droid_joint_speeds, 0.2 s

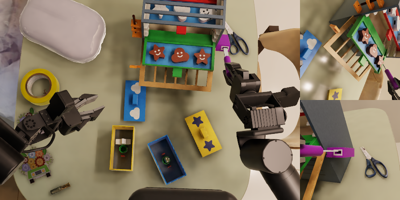R joints 1 -31 26 -121 -122 -27 -46, 482 -164 205, 75 26 -61, -64 2 -77, 18. L joints 27 64 -3 -127 39 23 -20, 361 208 203, 49 -66 -57, -81 -59 0, 29. Camera 163 45 1168, 22 1 -97, 5 -100 0

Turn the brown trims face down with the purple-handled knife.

[0.18, 0.00, -0.09, -0.27, 0.11, -0.04, -0.14, 1.00, 0.00, 0.00, 0.00, 0.00, 0.00, 0.00, 0.00, 0.72]
